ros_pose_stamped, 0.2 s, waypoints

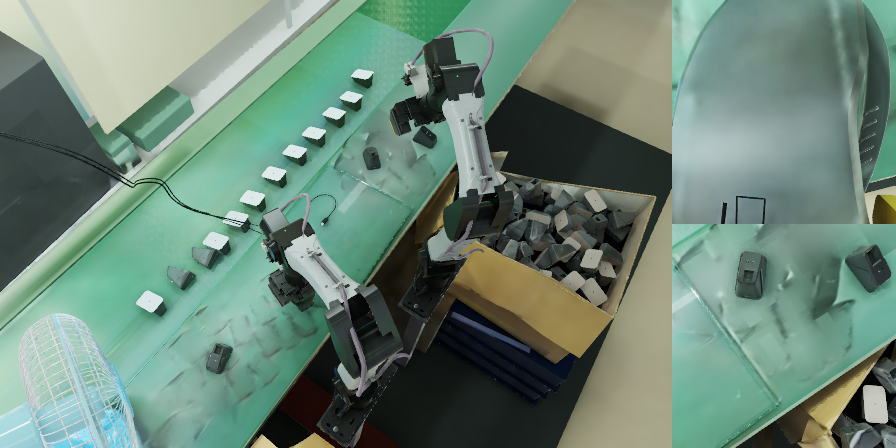R 195 -357 311, 36 -30 -88, -56 -83 5, 94. L 230 72 110, 2 -1 -100, -34 -94 0, 65. Camera -103 396 1167, 30 -42 -86, -82 -57 0
right_pose: {position: {x: 0.1950, y: -0.3569, z: 0.3105}, orientation: {x: 0.930, y: -0.277, z: 0.223, w: 0.093}}
right_gripper: {position: 0.0940}
left_pose: {position: {x: 0.2299, y: 0.0722, z: 0.1101}, orientation: {x: 0.985, y: -0.172, z: 0.011, w: 0.002}}
left_gripper: {position: 0.0649}

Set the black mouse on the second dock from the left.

right_pose: {position: {x: 0.1950, y: -0.3569, z: 0.3105}, orientation: {x: 0.930, y: -0.277, z: 0.224, w: 0.092}}
left_pose: {position: {x: 0.2246, y: 0.0642, z: 0.0962}, orientation: {x: 0.988, y: -0.152, z: 0.014, w: -0.003}}
left_gripper: {position: 0.0595}
